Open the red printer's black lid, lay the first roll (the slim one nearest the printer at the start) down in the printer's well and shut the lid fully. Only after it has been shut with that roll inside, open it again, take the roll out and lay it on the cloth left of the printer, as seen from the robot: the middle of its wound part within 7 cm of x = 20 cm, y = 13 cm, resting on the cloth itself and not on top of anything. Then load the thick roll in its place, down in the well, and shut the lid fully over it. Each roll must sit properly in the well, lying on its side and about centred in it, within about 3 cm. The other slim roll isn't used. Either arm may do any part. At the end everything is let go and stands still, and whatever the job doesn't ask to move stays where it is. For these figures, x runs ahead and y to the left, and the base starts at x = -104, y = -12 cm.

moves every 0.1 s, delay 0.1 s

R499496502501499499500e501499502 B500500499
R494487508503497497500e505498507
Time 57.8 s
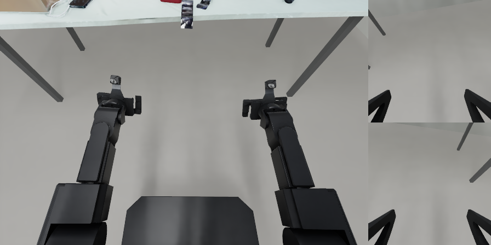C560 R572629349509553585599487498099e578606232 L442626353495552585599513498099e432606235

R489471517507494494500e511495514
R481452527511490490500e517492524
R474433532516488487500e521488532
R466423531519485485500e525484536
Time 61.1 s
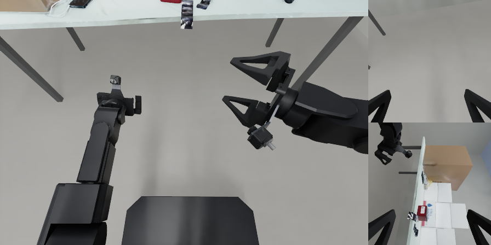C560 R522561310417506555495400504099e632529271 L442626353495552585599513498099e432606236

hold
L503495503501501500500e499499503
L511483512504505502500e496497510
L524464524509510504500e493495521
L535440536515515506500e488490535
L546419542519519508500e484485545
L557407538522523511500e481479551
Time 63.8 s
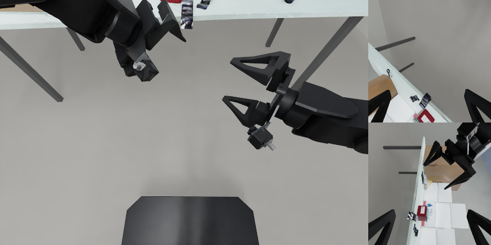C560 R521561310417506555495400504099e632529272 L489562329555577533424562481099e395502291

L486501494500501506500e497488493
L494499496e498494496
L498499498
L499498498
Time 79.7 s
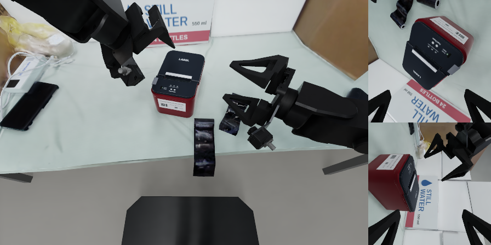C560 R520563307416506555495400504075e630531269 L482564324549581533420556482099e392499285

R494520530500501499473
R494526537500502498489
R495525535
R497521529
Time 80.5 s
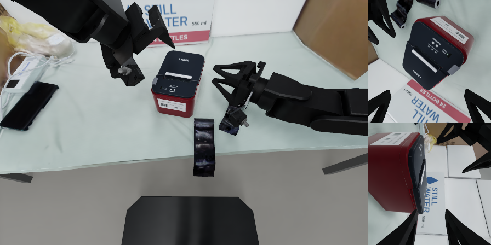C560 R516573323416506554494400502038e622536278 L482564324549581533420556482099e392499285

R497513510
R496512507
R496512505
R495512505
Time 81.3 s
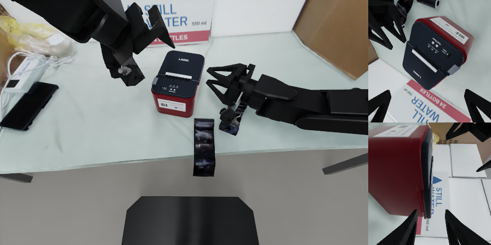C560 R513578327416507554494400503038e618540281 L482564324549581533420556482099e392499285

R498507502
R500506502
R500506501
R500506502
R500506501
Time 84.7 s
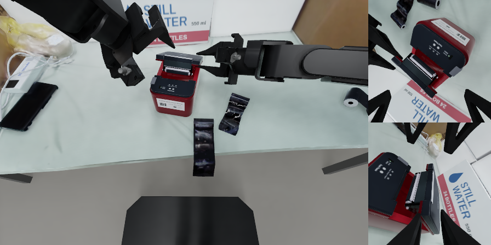C560 R506570333413529540509431572025e615530287 L482564324548581533419556481094e393499286

R507486522485502504500 L515503483499505508488
R507488521484502504500 L522505474499507512500
R505489522484502504500 L527506470499509514500
R505489522485502504500 L527508468498509515500
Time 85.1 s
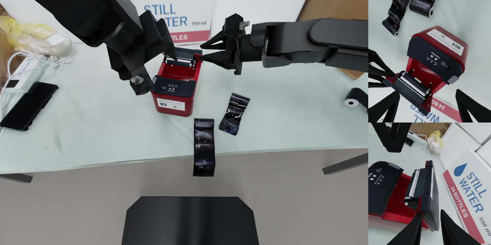C560 R508569338411534532514454588025e615526288 L486566318539587531412545483076e400496291

R504491517492502503500 L517505481500506509500
R505492517492502503500 L516505481500506510500
R504493515485500504500 L515508477499505514500
R503493516492501502500 L518505483500507510500
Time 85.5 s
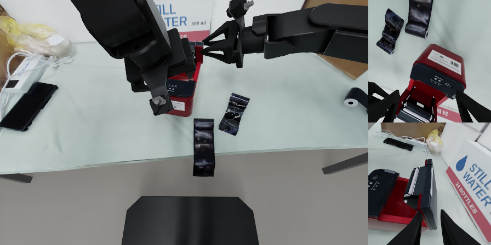C560 R509568342410535525516473595025e613525290 L493568309525593527405529488076e414491298

R503493518493502502500 L519507486500505508500
R505496513487501503500 L514511489501502510500
R504497516490501501500 L523516485501506512500
R503495513496501501500 L523516490501505509500
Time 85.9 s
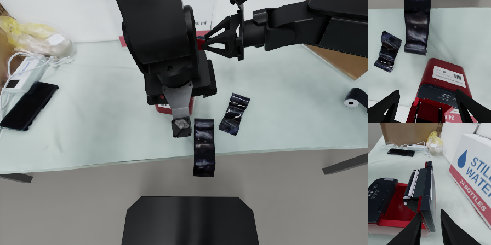C560 R510568346408534519517490598025e610525292 L500572302514596525401516496076e432486303

R503495509497501501500 L514514496501502507500
R503497504 L510511498501501505500
R501497503 L510511497500501504500
R500496501 L509510496500501504500
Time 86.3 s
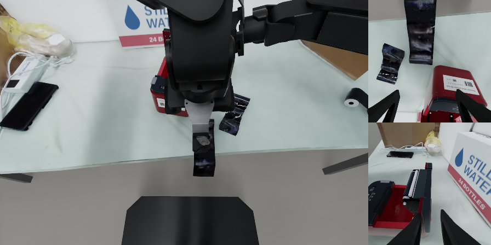C560 R510567348408533519518495598025e609525293 L506577299507596526400507501076e447485305

R500496501 L507509497500500503500
R501496501 L506508497499500503500
R500496501 L504506498
R500497501 L505507498500500502500
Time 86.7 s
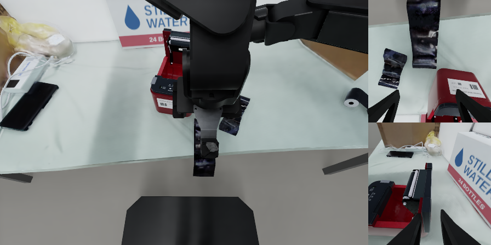C560 R511567349408534519518494598025e609524293 L509579298504596527400503502076e454485306

L505508497
L506509496499501502500
L504507497
L502506498
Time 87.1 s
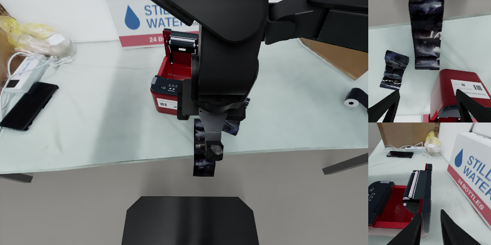C560 R511567349408534519518494598025e609524293 L511580298502596528400502503076e458485306

L500505498
L500505498
L500505498
L500505498
L500503498
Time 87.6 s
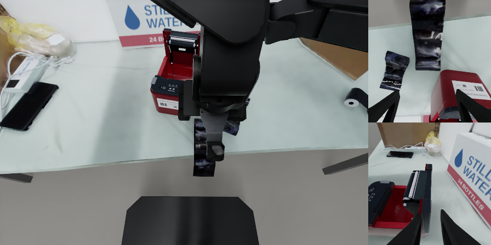C560 R511567349408534519518494598025e608524293 L511581298502596528400501503076e458486306

hold
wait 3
L500504501501500501493
L500508502502501500493
L501517504503502500495
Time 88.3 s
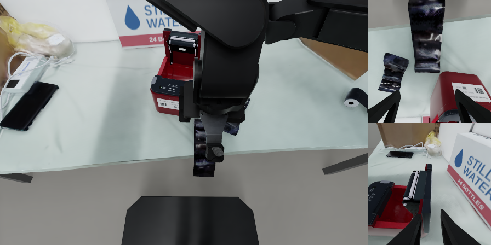C560 R511567349408534519518494598025e608524293 L511582297501596527400500503071e459487306

L501522508505502500500
L500526507504501500500e500532510
L501523508504501499500e496534510
L501518504
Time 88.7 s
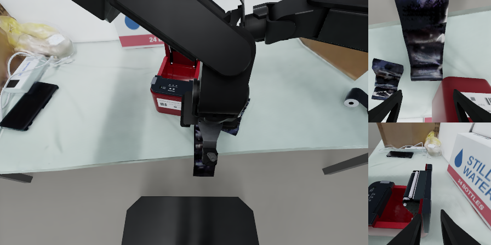C560 R511567349408534519518494598025e608524293 L511591300501594533400499506069e461495309

L500510507
L500508511
L499509508e491520504
L498509506501499500500e490520504
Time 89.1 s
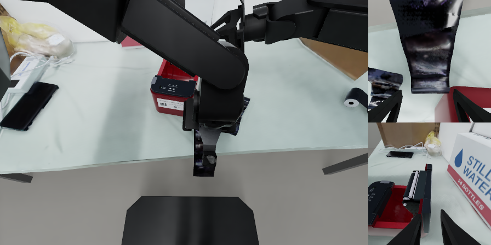C560 R511567349408534519518494598025e608524293 L512596301502594534400500507069e460503311

L501507505
L502503507
L501503508
L500502505
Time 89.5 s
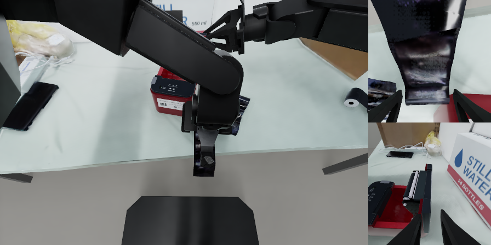C560 R511567349408534519518494598025e608524293 L511600302502594535400499506069e459509312

L499501504e492511501
L499501504e491511501
L501501504
L501498505
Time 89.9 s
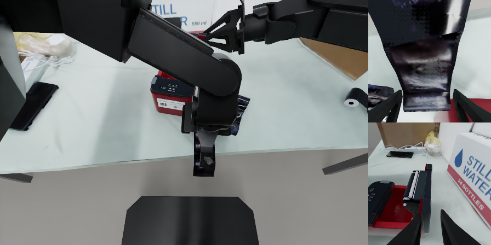C560 R511567349408534519518494598025e608524293 L511602302501594534400499506069e458512312

L501496506
L501496505
L501496505
L501496505
L500497504
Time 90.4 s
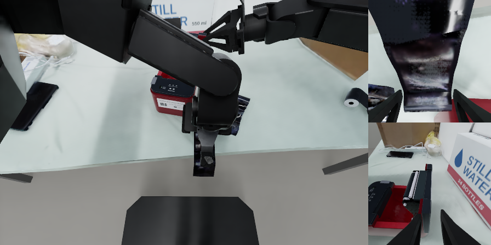C560 R511567349408534519518494598025e608524293 L511602303502594534400500506069e457512312

L499498503
L500498502
hold
hold
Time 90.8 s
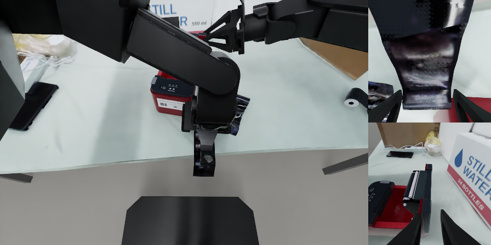C560 R511567349408534519518494598025e608524293 L511601303502594534400500506069e457512312

hold
L500500500500500500477
L500500500500500500477
L500500500500500500488
L500500500500500500492
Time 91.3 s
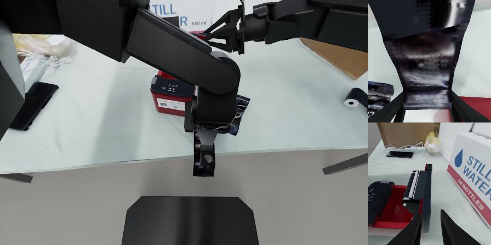C560 R511567349408534519518494598025e608524293 L511601303502594534400500506054e457512312

L500500500500500500492
L500499500500500500492
L500493499
L499486497
L498468496
L498455495500502500490
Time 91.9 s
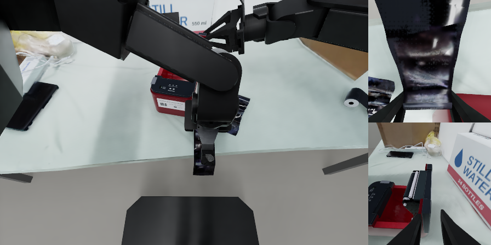C560 R511567349408534519518494598025e608524293 L511598303501594534400500504054e456509312

L497445499499504500490
L494443501497505500490
L492441505496504499490
L492440507495504499490
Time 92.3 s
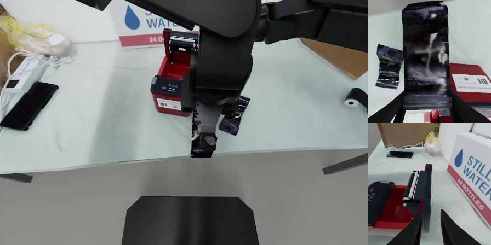C560 R511567349408534519518494598025e608524293 L509578303502596529400499508054e451494309

L491445516495504499490e469478489
L490449525495503499490e469485490
L483454531493502500490
L481459533493503499490
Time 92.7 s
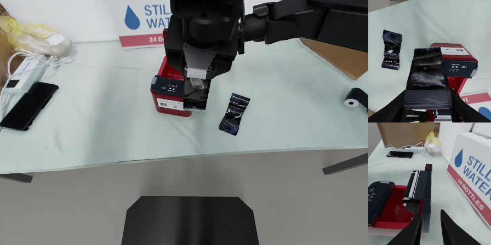C560 R511567349408534519518494598025e608524293 L505558311503598520401500515053e440485304

L474473530494504503490e490438465
L471481540501500505490
L479492534497499503490
L482506531496499502490
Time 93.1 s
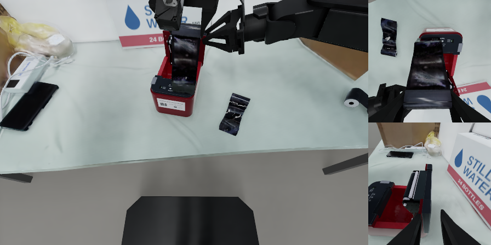C560 R511567349408534519518494598025e608524293 L499548323504599512402501522053e435469294

L483512533499498501490
L488512520
L492525507498498501490
L496536498
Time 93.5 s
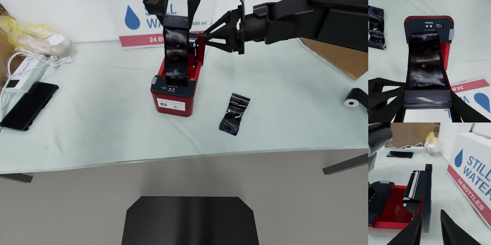C560 R511567349408534519518494598025e608524293 L494550333503599512402501521053e435470295

L496545495497500501490
L497542492497501501490
L497535491497501502490
L497529491497501502490
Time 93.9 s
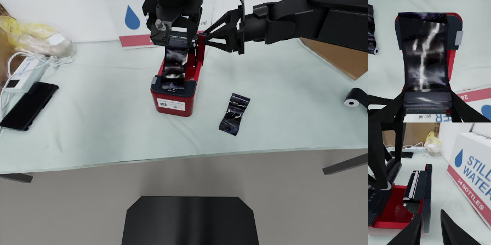C560 R511567349408534519518494598025e608524293 L494563334504599511402502520053e435478300

L498524492e498520509
L498521492e497518508
L501517490497501499490
L500512492
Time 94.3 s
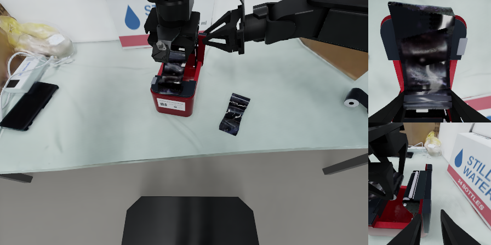C560 R511567349408534519518494598025e608524293 L493571333502599510402500520053e434484303

L501511493
L501512492
L501513491
L501512492
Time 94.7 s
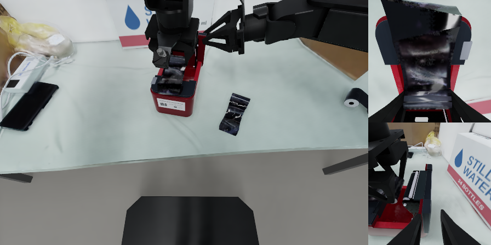C560 R511567349408534519518494598025e608524293 L493574333503599511402501520053e434486304

L500511492
L500508492
L500506493
L500505493
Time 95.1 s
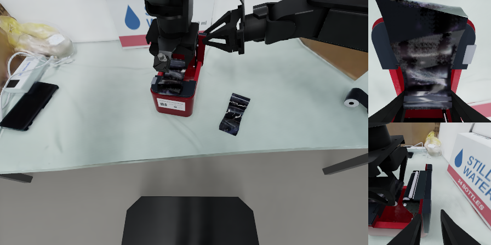C560 R511567349408534519518494598025e608524293 L493576333503599510402501520053e434488304

L500505493
L500505493
L500505493
L500504495
L500502497
hold
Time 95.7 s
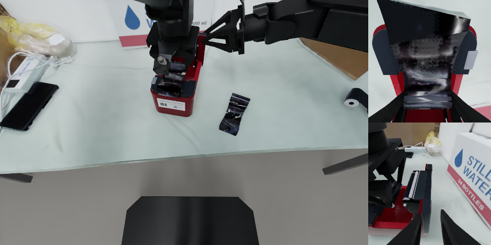C560 R511567349408534519518494598025e608524293 L493577331503600509402501521053e434489305

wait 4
L500505501
L501510503
L502517504
L502521508
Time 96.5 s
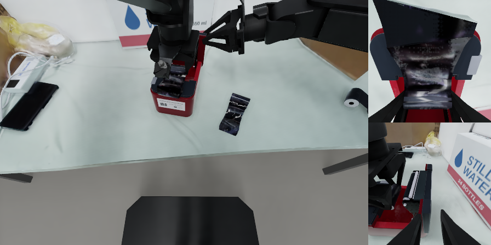C560 R511567349408534519518494598025e608524293 L493579331503600508402501521053e434491305

L501522509
L502520507
L503517506
L502515507
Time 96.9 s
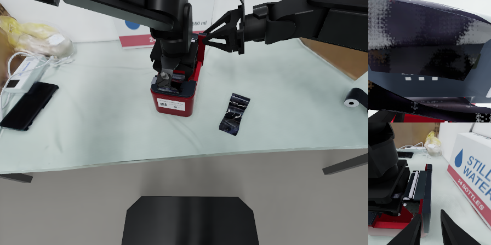C560 R511567349408534519518494598025e608524293 L493588332503600508402501521053e435497307

L501513507e503515504
L501511506e502515504
L503508503
L503503505
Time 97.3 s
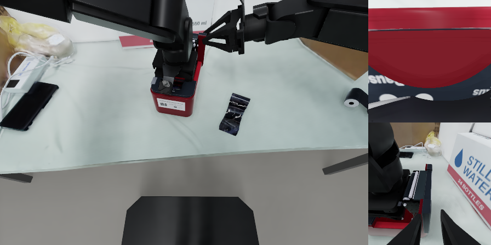C560 R511567349408534519518494598025e608524293 L493594332502600508402501521053e436501309

L502498507502499500514
L502498505501499500509
L503498505501500500507
L501499505
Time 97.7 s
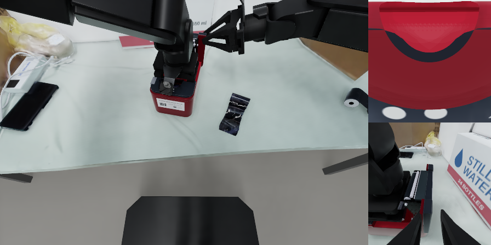C560 R511567349408534519518494598025e608524293 L493594333503600508402501521062e436502309

L501499506
L501498505
L501494503
L501490501
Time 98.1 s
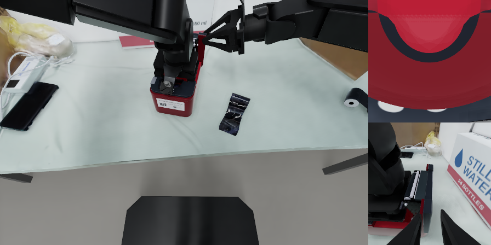C560 R511567349408534519518494598025e608524293 L493594333502600509402501521062e436502309

L501477500
L501464498
L502454499
L502453497
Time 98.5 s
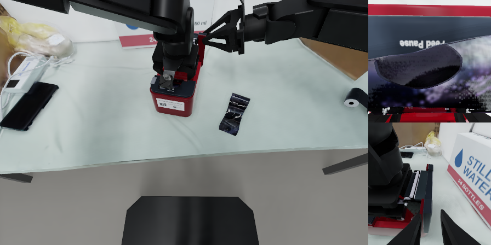C560 R511567349408534519518494598025e608524293 L494587333501600508402500520062e436498308

L498459496
L494459497
L492458497
L491456498
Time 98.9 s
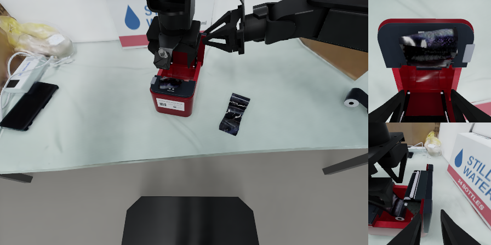C560 R511567349408534519518494598025e608524293 L493573332501600508402500521062e433487304

R500499498502500499500 L485459499
R500499497505500499500 L478464499
R500499496505500499500 L477474499
R499497491509500498500 L478483500
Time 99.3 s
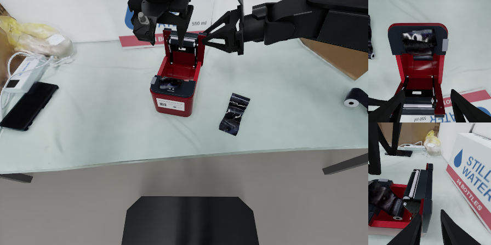C560 R510567349408534520518490598025e609524293 L487559332503600508402501520062e428478298

R499497487515500496500 L481489498
R498497481517499497500 L486492498
R496497477518497497500 L492493499
R494499475517497497500 L498495498
